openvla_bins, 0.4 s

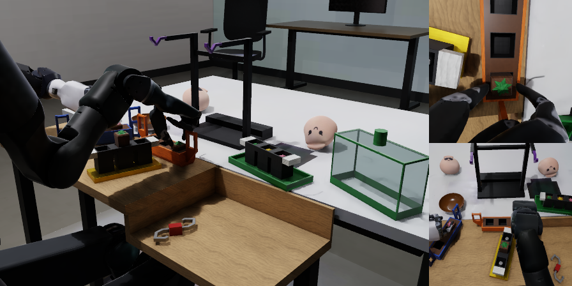R -92 -7 1069, 6 89 46, 69 -37 63, 33, tips -3 94 169, -4 144 185, -15 93 120, -33 96 122, -55 97 119. L -284 -88 1210, 87 14 47, 37 43 -82, 35, tips -1 109 159, -1 166 168, 8 104 106, 27 105 107, 46 109 110. Camera 418, -1 -94 -34

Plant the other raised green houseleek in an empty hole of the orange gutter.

128 123 125 128 128 127 119 128 128 128 128 129 128 128 128 128 128 128 128 128 128 128 130 125 121 124 122 132 113 128 128 128 128 128 128 128 128 128 128 128 128 128 128 128
